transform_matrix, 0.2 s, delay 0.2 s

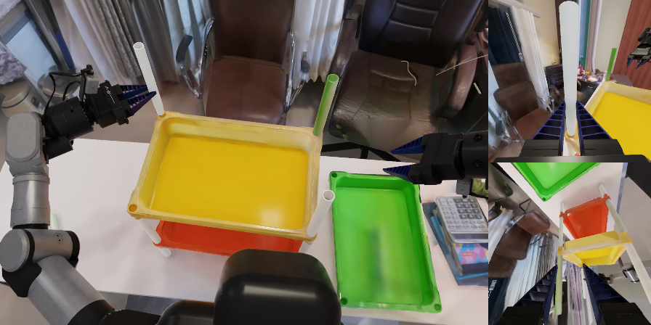R 422 -287 497, 28 58 -77, -90 44 0, 51. L 572 283 519, 56 -83 -1, -83 -56 1, 22. Camera 7 2 1204, 48 5 -87, 8 -100 -1
right matrix: -0.336 -0.900 0.277 0.422 -0.691 0.436 0.576 -0.287 -0.639 0.003 -0.769 0.497; gripper: 0.051
left matrix: 0.010 -0.830 0.558 0.572 -0.002 -0.558 -0.830 0.283 1.000 0.007 -0.007 0.519; gripper: 0.022

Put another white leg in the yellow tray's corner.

right matrix: -0.337 -0.900 0.277 0.423 -0.691 0.436 0.577 -0.286 -0.640 0.003 -0.769 0.497; gripper: 0.052
left matrix: 0.006 -0.829 0.559 0.573 -0.005 -0.559 -0.829 0.281 1.000 0.003 -0.007 0.519; gripper: 0.000
